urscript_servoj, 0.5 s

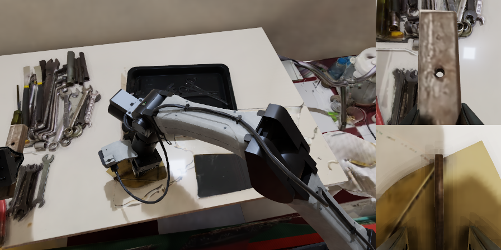R joints 49 144 124 -58 -22 -59, 304 122 19, -15 39 -91, 94 34 -1, 47. L joints 10 63 51 -39 6 7, 302 352 170, 63 0 -78, 0 -100 0, 30. Camera 48 28 614, 52 -10 -85, -18 -98 1
servoj([0.8484, 2.5096, 2.1568, -1.0067, -0.3841, -1.0246]) # right
rq_move(134) # right
servoj([0.1690, 1.1066, 0.8923, -0.6883, 0.1101, 0.1300]) # left
rq_move(178) # left

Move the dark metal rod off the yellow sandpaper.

servoj([0.8496, 2.5063, 2.1470, -1.0014, -0.3741, -1.0161]) # right
rq_move(248) # right
rq_move(255) # left
